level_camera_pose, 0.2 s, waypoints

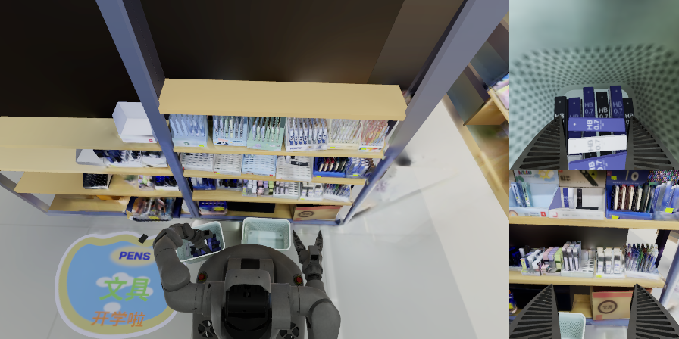R 268 1244 440, 4 37 93, 100 -4 -3, 117. L -267 1722 529, 32 95 7, 20 0 -98, 99. Camera 1783, 1 84 54, 100 -1 0
R567811360504537593600496497117 L433930382532595507520500402099

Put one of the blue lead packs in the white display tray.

L434931382532595507519501402060
